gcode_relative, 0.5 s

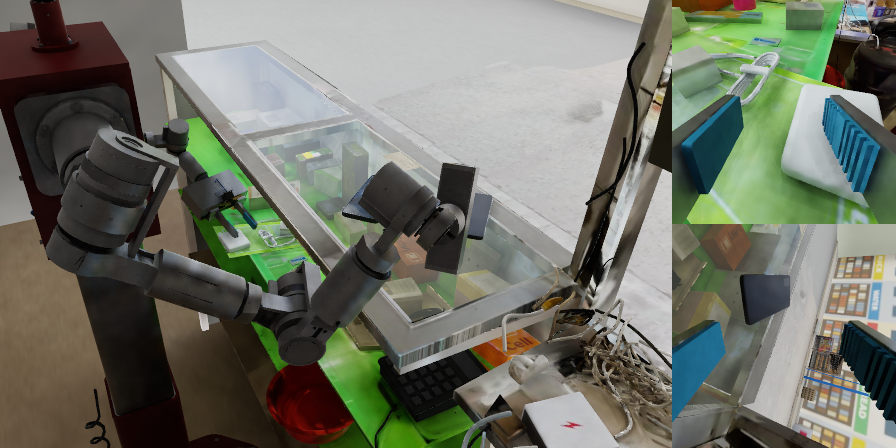R 511 -364 354, 64 64 -43, 31 29 90, 73. L 329 237 29, 30 -85 -43, -94 -33 0, 50. Camera -28 -1008 841, 38 76 -53, 90 -44 0

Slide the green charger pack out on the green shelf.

T1 G91 G1 X0.0 Y0.0 Z0.0 A0.0 B0.0 C0.0 S73.6
T2 G91 G1 X-1.7 Y0.9 Z4.2 A-0.6 B0.5 C0.2 S49.7
